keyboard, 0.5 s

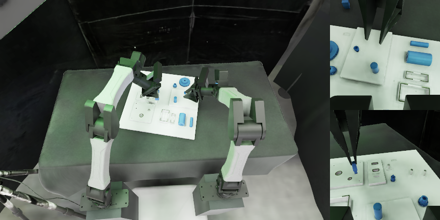R 92 806 569, -89 32 31, 33 2 94, 28. L -58 781 546, 70 71 0, 0 -1 -100, 6. Camera 889, -2 86 51, 100 2 0

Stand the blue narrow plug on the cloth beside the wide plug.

R> a41 s15 q12 j5 x1 L> x6
